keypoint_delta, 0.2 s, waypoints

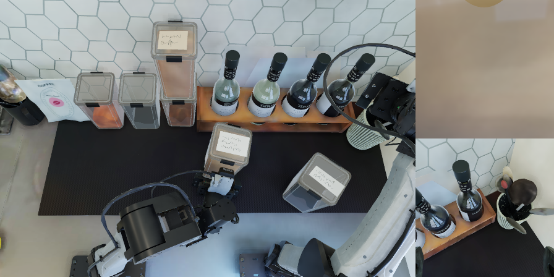R 390 460 299, 37 65 67, 88 0 -48, 98. L 68 837 274, 16 22 96, 97 12 -19, 91. Camera 881, 4 91 41, 100 -4 0

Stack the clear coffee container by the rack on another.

R500500500496500502504500498 L505476503479470509521495496
